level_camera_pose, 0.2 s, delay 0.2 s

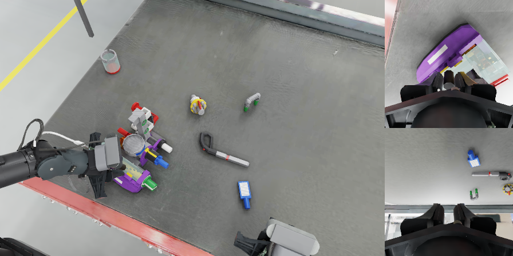R 179 585 96, 31 58 75, -92 0 38, 14. L -202 694 275, 43 86 27, -19 -21 96, 18. Camera 760, 0 87 49, 100 0 0
R545646274531558575408500538014 L449674319543586527481479596018

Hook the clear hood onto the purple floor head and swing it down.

R545646274531558575407500538015 L449674319540589522483484597000
